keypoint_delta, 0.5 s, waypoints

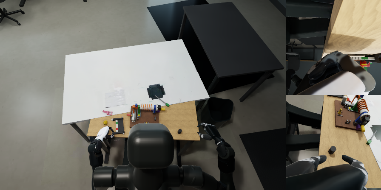R 372 1076 390, -70 68 24, 4 -29 96, 31, tips -22 104 165, -24 155 181, -27 98 112, -47 103 114, -64 103 107. L -221 1260 428, 83 54 11, -14 1 99, 8, tips 47 115 157, 48 150 160, 42 111 103, 62 113 95, 77 117 89. Camera 1272, 0 85 52, 100 0 0

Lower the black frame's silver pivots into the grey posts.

R499502500500501496500499504t500500500i500500500m500500500 L501467499502500491500500508t500500500i500500500
